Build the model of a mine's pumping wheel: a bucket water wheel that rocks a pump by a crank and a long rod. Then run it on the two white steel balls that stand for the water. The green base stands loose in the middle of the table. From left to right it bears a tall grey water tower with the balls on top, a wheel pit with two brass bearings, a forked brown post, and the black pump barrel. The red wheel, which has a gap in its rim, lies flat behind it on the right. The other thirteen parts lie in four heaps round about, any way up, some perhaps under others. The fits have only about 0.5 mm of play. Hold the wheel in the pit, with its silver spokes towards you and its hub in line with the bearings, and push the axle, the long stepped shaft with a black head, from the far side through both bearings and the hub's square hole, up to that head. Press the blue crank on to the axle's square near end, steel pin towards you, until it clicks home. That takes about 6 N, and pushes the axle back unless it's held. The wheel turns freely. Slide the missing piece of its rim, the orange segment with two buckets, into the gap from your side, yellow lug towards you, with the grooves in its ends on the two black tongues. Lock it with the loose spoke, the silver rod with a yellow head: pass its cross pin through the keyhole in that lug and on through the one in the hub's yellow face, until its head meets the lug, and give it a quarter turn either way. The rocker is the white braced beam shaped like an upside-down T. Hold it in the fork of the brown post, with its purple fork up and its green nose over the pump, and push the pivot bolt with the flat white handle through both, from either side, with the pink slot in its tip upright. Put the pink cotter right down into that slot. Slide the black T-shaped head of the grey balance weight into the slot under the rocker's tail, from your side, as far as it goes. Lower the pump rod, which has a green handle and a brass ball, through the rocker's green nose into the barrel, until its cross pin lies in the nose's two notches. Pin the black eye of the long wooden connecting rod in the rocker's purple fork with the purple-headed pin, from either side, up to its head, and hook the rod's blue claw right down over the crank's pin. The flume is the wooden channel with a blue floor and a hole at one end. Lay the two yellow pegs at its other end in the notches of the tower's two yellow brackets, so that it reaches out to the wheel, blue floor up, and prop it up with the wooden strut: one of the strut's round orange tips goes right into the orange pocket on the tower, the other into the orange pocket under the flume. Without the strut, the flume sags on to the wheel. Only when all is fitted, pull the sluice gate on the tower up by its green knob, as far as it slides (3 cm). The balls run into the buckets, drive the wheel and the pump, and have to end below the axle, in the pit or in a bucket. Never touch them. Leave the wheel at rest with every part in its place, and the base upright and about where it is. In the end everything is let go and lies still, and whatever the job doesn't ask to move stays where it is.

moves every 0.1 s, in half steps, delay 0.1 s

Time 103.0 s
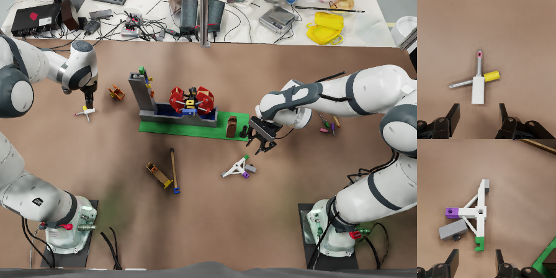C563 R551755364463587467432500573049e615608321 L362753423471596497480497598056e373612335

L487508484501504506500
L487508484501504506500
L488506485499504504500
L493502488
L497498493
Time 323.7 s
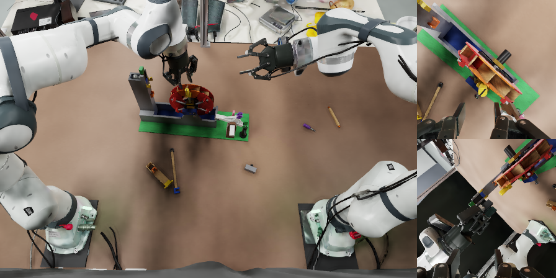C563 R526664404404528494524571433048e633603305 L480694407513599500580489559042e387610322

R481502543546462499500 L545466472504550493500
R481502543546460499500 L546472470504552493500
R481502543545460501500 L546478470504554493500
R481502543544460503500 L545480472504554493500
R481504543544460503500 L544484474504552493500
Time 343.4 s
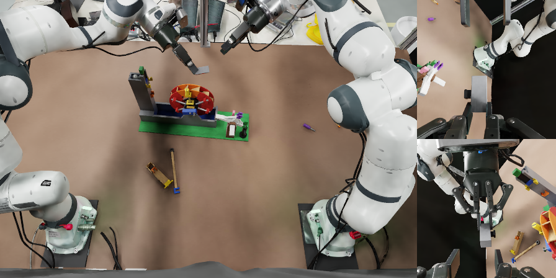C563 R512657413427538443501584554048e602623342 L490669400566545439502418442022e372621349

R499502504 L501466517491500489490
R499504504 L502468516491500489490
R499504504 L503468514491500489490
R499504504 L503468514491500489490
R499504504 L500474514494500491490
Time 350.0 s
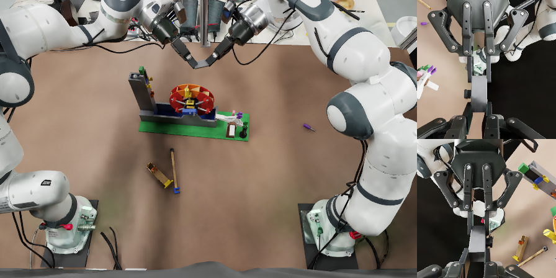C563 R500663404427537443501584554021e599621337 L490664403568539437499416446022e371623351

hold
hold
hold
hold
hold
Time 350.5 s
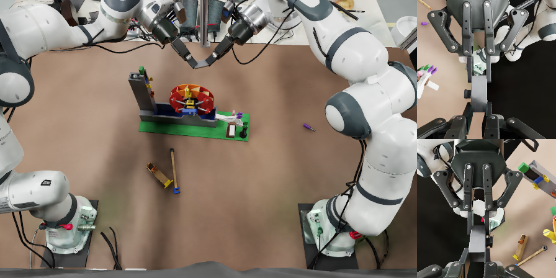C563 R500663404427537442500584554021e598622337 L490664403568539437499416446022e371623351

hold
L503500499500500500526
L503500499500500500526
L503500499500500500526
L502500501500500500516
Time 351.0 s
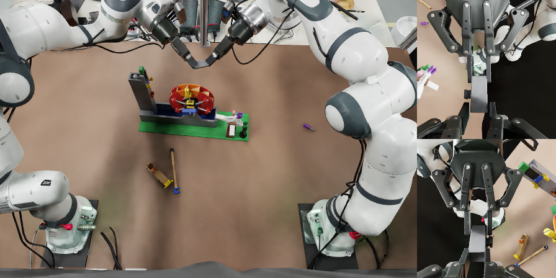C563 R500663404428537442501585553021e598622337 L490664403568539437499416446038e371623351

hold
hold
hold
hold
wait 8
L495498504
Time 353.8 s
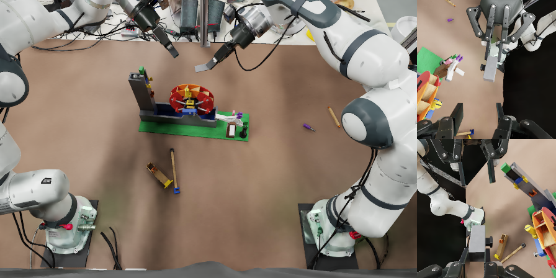C563 R501668403427554458516573566021e604614326 L473665413562557446509426433048e369620347

R562528417538522472490 L415578439550494540500
R559534422535522473490 L410580443550494540500
R553538427536522471490 L426564456536496529500
R548538431536522471490 L440546468523496520500
R545540436538522472490 L456530480512498510500
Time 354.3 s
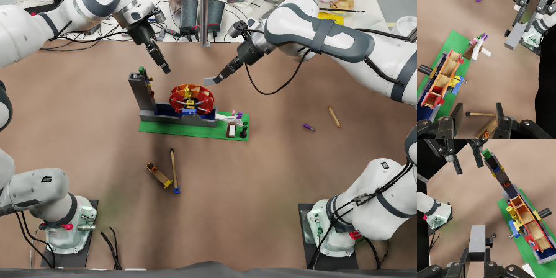C563 R509674393435574485538549579021e622604308 L464675405550579465522449417048e372608326

R541538441538520472490 L468522491506498506500
R540540447539520470490 L474518495
R538540453539520470490 L477516495
R535542461540522472490 L483512493
R535542465540522472490 L488506492
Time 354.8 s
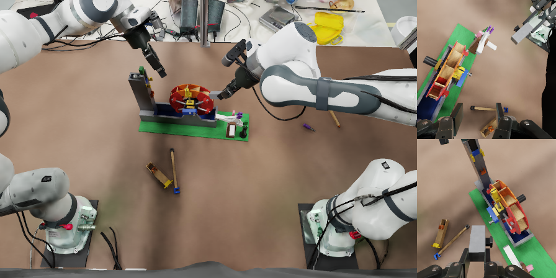C563 R513683383451586512555520581021e632603298 L461678404548582467525452416048e373606321

R531544470540522472490 L496498492
R529544474540522472490 L500496493
R526544479540522472490 L502494497
R523544484540522472490 L503496499
R518546488541522470490 L504498501
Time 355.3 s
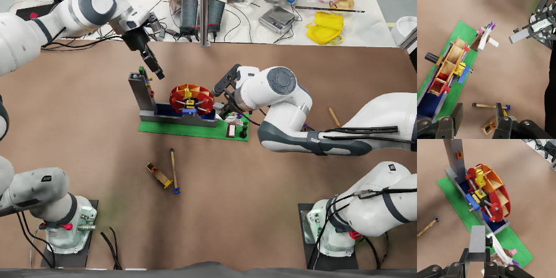C563 R515694377472588539566488574021e629603291 L459678403546583469525454415048e373606319

R515548491540522469490 L504500501
R508554496540524469490 L504500501
R499556502540524469490 L506500502
R486558507540524469490 L506498502
R473558511537522469490 L507498500
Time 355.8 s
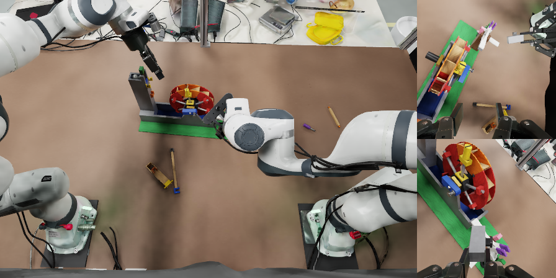C563 R520705372497578563569456557021e621604290 L459678403546583469526454415048e373606318

R464562515536522471490 L507498500
R457568517536522471490 L506498502
R453574517536524471490 L504500501
R448580514536524471490 L503500502
R443586513536524471490
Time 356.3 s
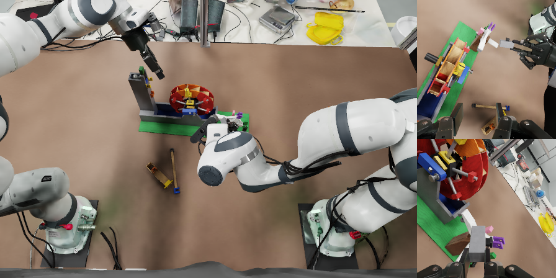C563 R519717371522559578563430535021e602609307 L459678403547583469525453415048e373606318

R441588514537524469490e322644606
R443590517537524469490e325662576
R445586519538524472490
R452564519529518481490
R457548525527516484490 L502498501
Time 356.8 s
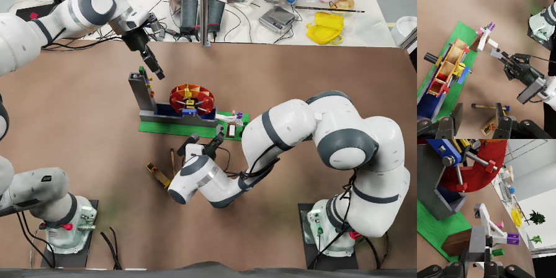C563 R514734371544536582549414512021e575630323 L459678403547582468525453415048e373606319

R462530528525512488490 L502496501
R467512528524510492490 L502496501
R474500533520506494490 L502496501
R478490533516502498490 L502496501
R481484536513500499490
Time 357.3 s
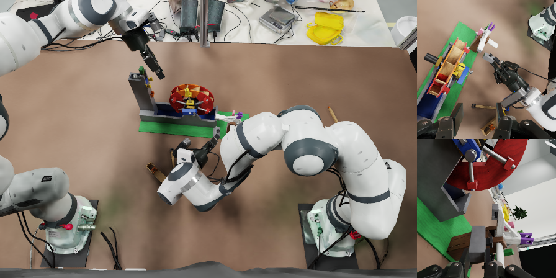C563 R511742374553526581542409501021e563646324 L459678403547582468525453415048e373606319

R483478529510498499490
R484478528510496499490
R486482529508496498490
R487482530508496498490
R489484536508496498490
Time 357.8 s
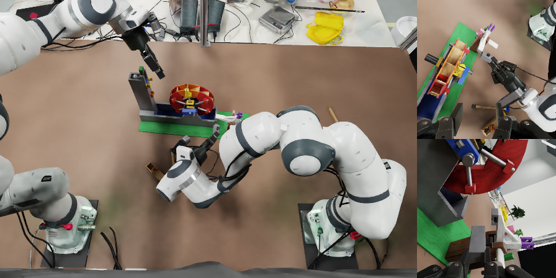C563 R510742377553524581543410499021e563647325 L459678403547582468525453415048e373606319

R487484530508496498490
R485486526506496499490
R484488521506496499490
R483488518506494499490
R483488515507494500490
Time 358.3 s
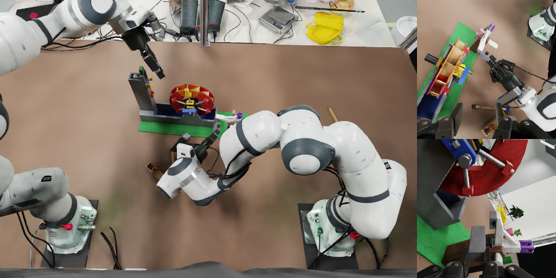C563 R511742379554524581542409499021e563647325 L459678404547582468525453415048e373606319

R483488515507494500490
R487492513504496501490
R493494507
R497498505
hold
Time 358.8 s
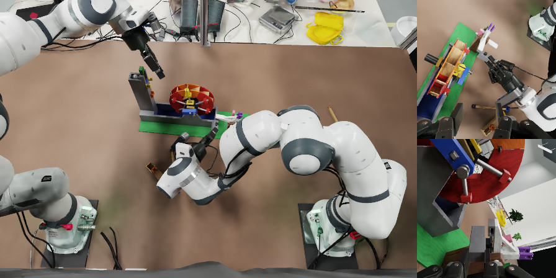C563 R509740381552522583542409498021e563647325 L459678403547582468525453415048e373606319

hold
hold
hold
hold
hold
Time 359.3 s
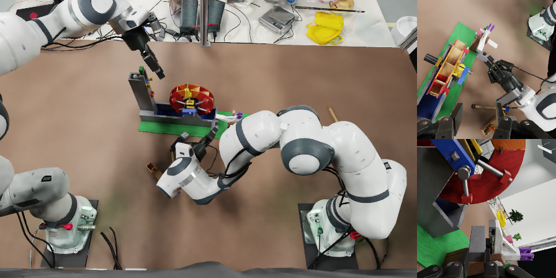C563 R509740381552522583542409497021e563648325 L460678403547582468525453415048e373606319

hold
R501498503
R503496507
R502496511
R503496514
R505496515
R505496515
R502498511
R500498507
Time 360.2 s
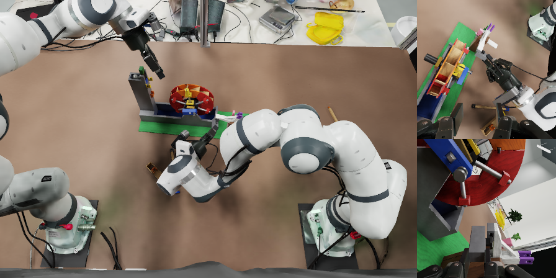C563 R509740383552521583542409497021e563648326 L460678403547582468525453415048e373606319

hold
hold
hold
hold
R497498501501500503490
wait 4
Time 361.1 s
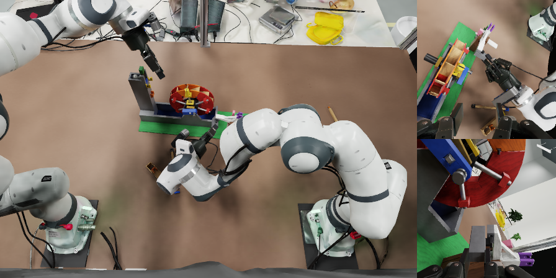C563 R509740384552521583542409497021e563648326 L460678403547582468525453415048e373606319

hold
R501498503
R501498503
R502498504
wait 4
R501498503
R501498503
R501498506
R501498506
R501498506
R501498503
R501498503
R501498503
R501498503
R501498503
R501498503
hold
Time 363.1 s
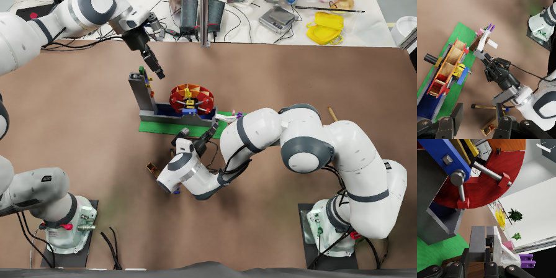C563 R509739385552521582543410496021e563648327 L460678403547582468525453416048e373606319

hold
R499500494
R499500494
R499500494
R499500494
R499500494
R501500496
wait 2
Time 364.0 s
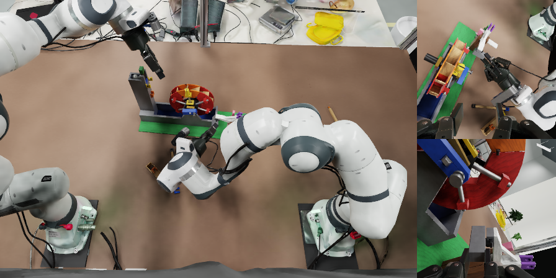C563 R509739386552522583543410496021e564648327 L460678403547582468525453415048e373606319

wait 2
R501498503
R501498506
R503498507
R503498509
R502498511
R503498514
R503498517
R503500517
R503500517
R503500517
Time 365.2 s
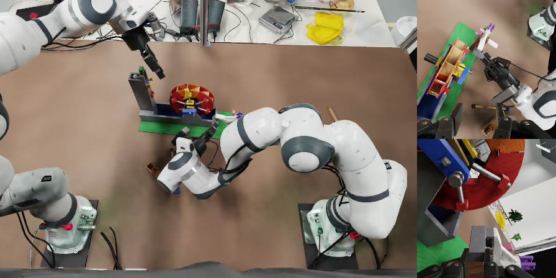C563 R509739386552521583543410496021e564648327 L460678403547582468525453415048e373606319

R502500518
R502500518
R503500517
R503500514
R501500513
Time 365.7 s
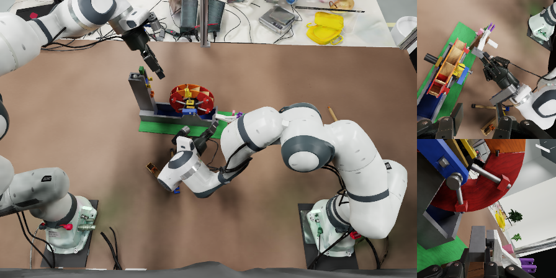C563 R510739387552521583543410496021e564648327 L460678403547582468525453415048e373606319

R502500511
R502500511
R502500511
R502500508
R501500503
hold
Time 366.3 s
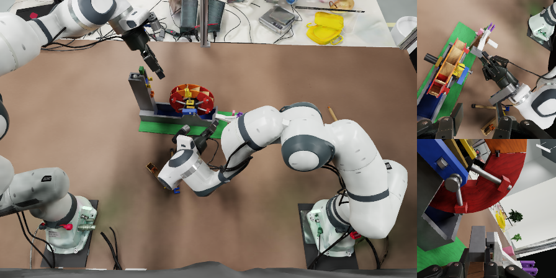C563 R510739389552521583543410496021e564647328 L460678403547582468525453415048e373606319

hold
R502506501498500492490
R500512500498500484490
R500516500498500477490
R500520500500502474490
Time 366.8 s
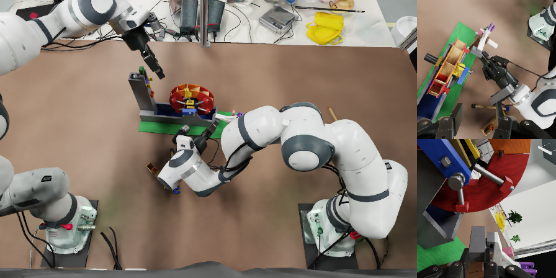C563 R510739388552521583540408498021e564648327 L460678403547582468525453415048e373606319

R500526500503502471490
R499528502504504469490
R499522502504506476490
R499518502505506484490
R499512502504506491490
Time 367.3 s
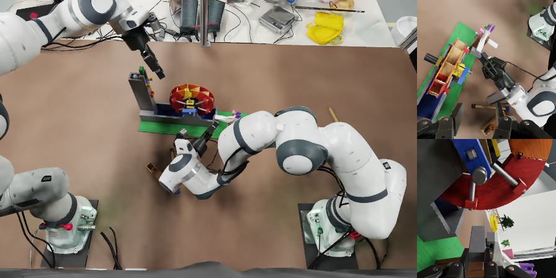C563 R510742388553515584527404501021e562651327 L460678403547582468525453415048e373606319

R499510502504506493490
R497508501505506496490
R497508501505506496490
R497508501505506496490
R497508501504504498490
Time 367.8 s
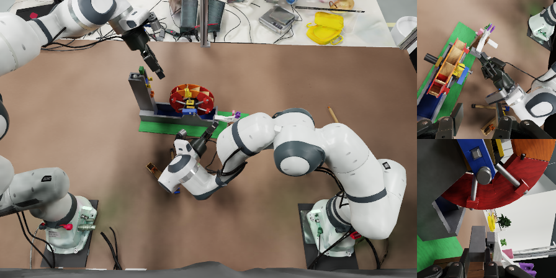C563 R510742388554513583524403500021e560654326 L460678403547582468525453415048e373606319

R497506501
R498506499
hold
hold
hold
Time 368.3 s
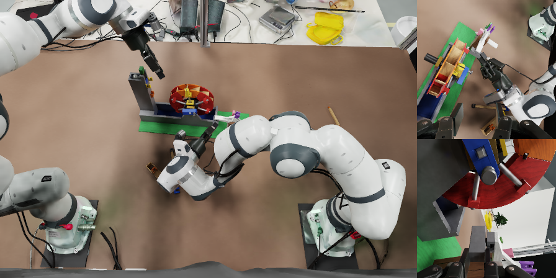C563 R510743389556511582523403497021e559657326 L460678403547582468525453415048e373606319

hold
R498500499499500502526
R498500499499500502526
R498500499499500502526
R498500499499500502517
hold
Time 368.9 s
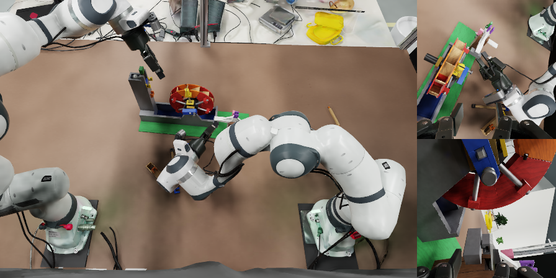C563 R510743389556511582523403498045e559657326 L460678403547582468525453415048e373606319

hold
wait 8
R500498493
R496496488
R492496480
R488494475
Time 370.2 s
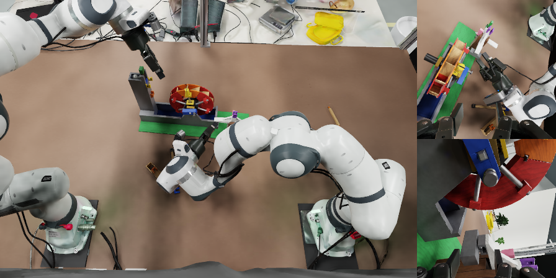C563 R509743388555512583523403498047e559657326 L460678403547582468525453415048e373606319

R487492472 L503522478507508507500
R488492471 L504544457512514515500
R490494472503504495500 L504558443514518519500
R487494465503504495500 L500570431519520522500
R484496458502504494500 L489574426522522524500
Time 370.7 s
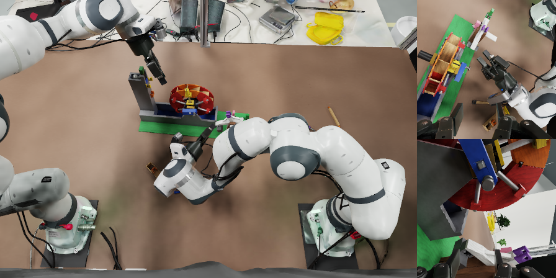C563 R506742384554513583525403499047e558657324 L462683399540586467522456413048e374606318

R483498457501504496500 L476566431523522523500
R502484461497506501500 L465564429528524523500
R522466467494506506500 L456566428529528521500
R534458474492506509500 L455560437528524519500
R555442489490506515500 L450560438529526517500
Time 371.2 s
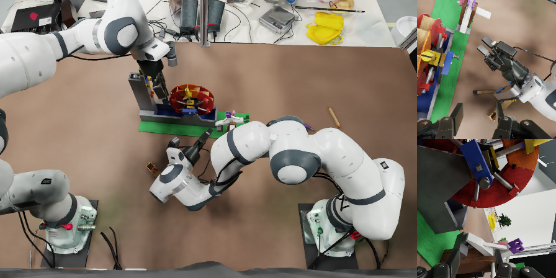C563 R504740378554515583526403500047e558655322 L463694386525592470512466407048e377605311

R576432497490504519500 L447562439529528517500
R586434504488502521500 L445560442528528516500
R594434507488502521500 L443564438528530516500
R598438505488502521500 L441568437529532514500
R587448502492500519500 L442560447527530513500
